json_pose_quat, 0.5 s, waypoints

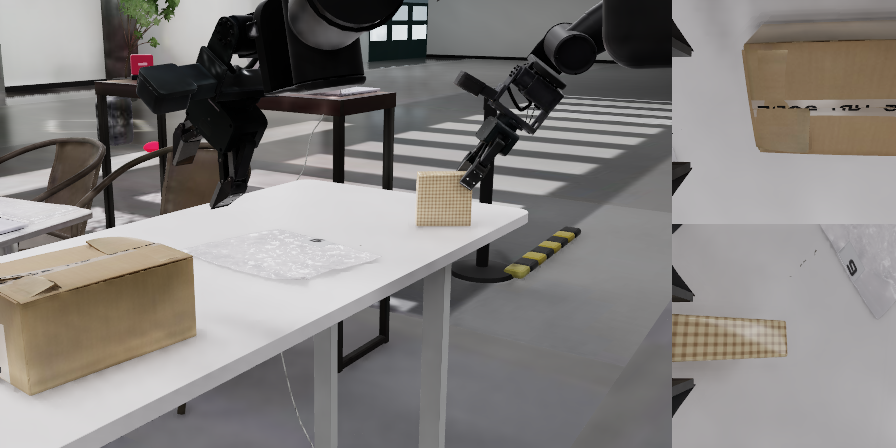R 407 -334 91, 44 36 -82, 64 -77 0, 55. L 419 318 185, 53 -4 -85, 85 -6 53, 75. Camera -291 961 373, 59 -77 -25, -79 -61 0
{"right": {"position": [0.407, -0.334, 0.091], "rotation": [0.100, -0.898, -0.323, -0.283], "gripper": 0.055}, "left": {"position": [0.419, 0.318, 0.185], "rotation": [0.202, 0.704, 0.655, 0.187], "gripper": 0.075}}

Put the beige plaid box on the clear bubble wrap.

{"right": {"position": [0.410, -0.331, 0.090], "rotation": [0.101, -0.897, -0.324, -0.285], "gripper": 0.054}}
